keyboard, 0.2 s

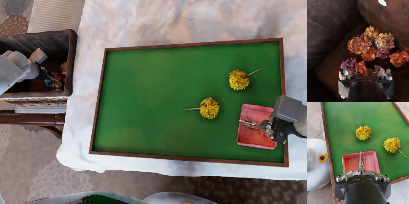R 74 807 170, -41 90 17, 38 0 93, 1. L -758 1004 480, -9 98 17, 68 19 -71, 70. Camera 914, -27 91 31, 96 28 0

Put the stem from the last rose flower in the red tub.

R> d3 f13 s2 x1 L> d1 z12
